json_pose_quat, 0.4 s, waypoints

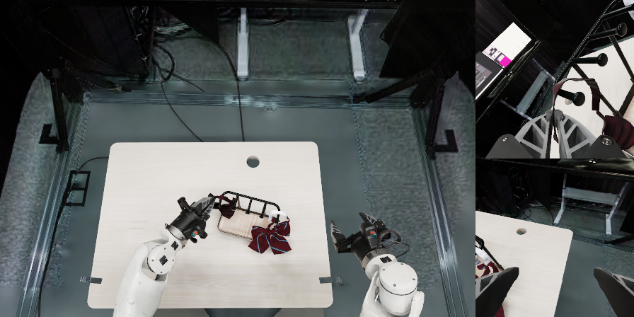R 358 -303 274, 80 21 -57, 27 -96 2, 82. L 454 85 181, 74 -61 -29, -61 -43 -67, 1. Camera 80 -2 1312, 41 0 -91, 0 -100 0
{"right": {"position": [0.358, -0.303, 0.274], "rotation": [0.055, -0.876, -0.125, -0.462], "gripper": 0.082}, "left": {"position": [0.454, 0.085, 0.181], "rotation": [0.026, -0.597, 0.535, -0.597], "gripper": 0.001}}

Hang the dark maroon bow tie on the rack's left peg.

{"left": {"position": [0.454, 0.083, 0.177], "rotation": [0.028, -0.601, 0.535, -0.593], "gripper": 0.018}}
